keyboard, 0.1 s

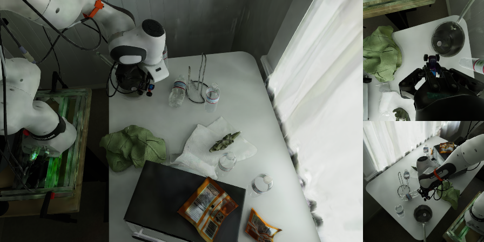R -149 841 599, -19 98 7, 16 -4 99, 27. Camera 1005, 0 89 46, 100 -1 0

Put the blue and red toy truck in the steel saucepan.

> a8 w11 x27
